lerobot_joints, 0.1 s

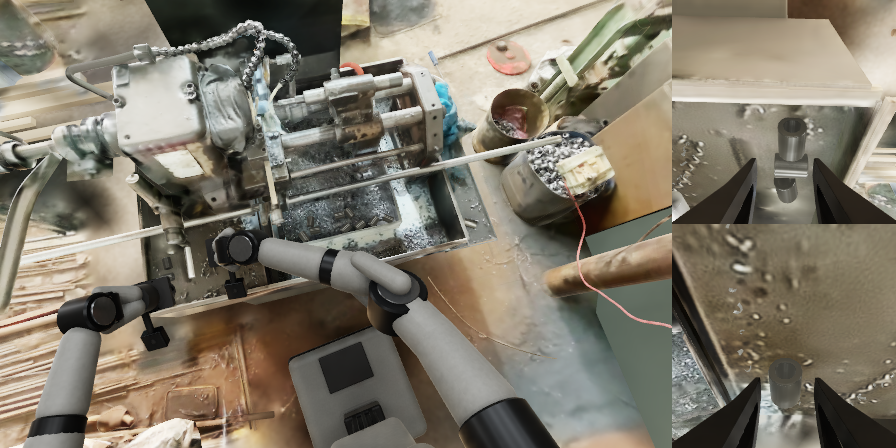R joints -57 -10 -64 -54 -55 -21 -71, 514 138 132, 25 -5 -97, 19 98 0, 33. L joints -54 58 -55 -83 -90 -59 -13, 469 327 155, 22 -3 -97, 10 100 -1, 35. Camera 256 -22 986, 26 -10 -96, -35 -94 0
{"right_j1.pos": -57.0, "right_j2.pos": -10.1, "right_j3.pos": -64.4, "right_j4.pos": -53.7, "right_j5.pos": -54.6, "right_j6.pos": -21.0, "right_j7.pos": -70.9, "right_grip.pos": 37, "left_j1.pos": -54.1, "left_j2.pos": 58.2, "left_j3.pos": -54.9, "left_j4.pos": -83.2, "left_j5.pos": -90.0, "left_j6.pos": -59.2, "left_j7.pos": -13.3, "left_grip.pos": 39}

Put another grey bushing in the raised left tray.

{"right_j1.pos": -58.5, "right_j2.pos": -8.7, "right_j3.pos": -65.0, "right_j4.pos": -56.9, "right_j5.pos": -52.7, "right_j6.pos": -19.7, "right_j7.pos": -72.7, "right_grip.pos": 38, "left_j1.pos": -56.3, "left_j2.pos": 62.3, "left_j3.pos": -56.2, "left_j4.pos": -87.2, "left_j5.pos": -87.2, "left_j6.pos": -59.0, "left_j7.pos": -14.3, "left_grip.pos": 39}
